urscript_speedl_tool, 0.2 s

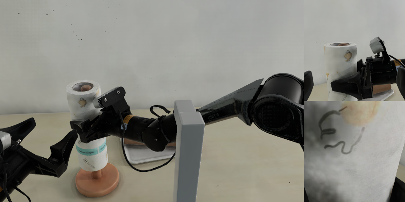R -168 380 580, -84 16 53, 53 2 84, 80. L -201 308 421, 38 -12 92, 92 1 -38, 99. Camera 613, 0 50 87, 100 0 0

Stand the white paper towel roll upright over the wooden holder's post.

speedl(in_tool([-0.067, -0.005, 0.012, 0.02, 0.00, -0.01]), a=5) # right
rq_move(78) # right
speedl(in_tool([0.000, 0.000, 0.000, 0.00, 0.00, 0.00]), a=5) # left
rq_move(2) # left
